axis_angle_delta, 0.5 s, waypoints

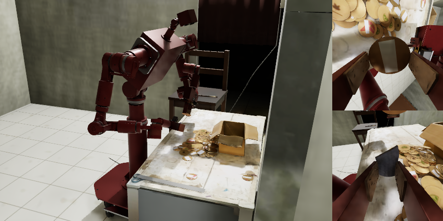R 334 -74 107, 3 89 -45, 100 -5 -4, 22. L 352 6 174, 0 -58 -81, 0 -81 58, 55. Base. Head 0 70. Camera 1053 -1646 841, -43 84 -34, 89 45 0

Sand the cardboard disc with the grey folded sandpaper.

right position: 0.8 2.8 1.8; rotation: 1.00 0.01 -0.06 19.4; gripper: 0.0
left position: 0.2 -0.3 0.9; rotation: -0.98 0.03 -0.20 2.2; gripper: 5.0
base: 0.0 0.0 0.0
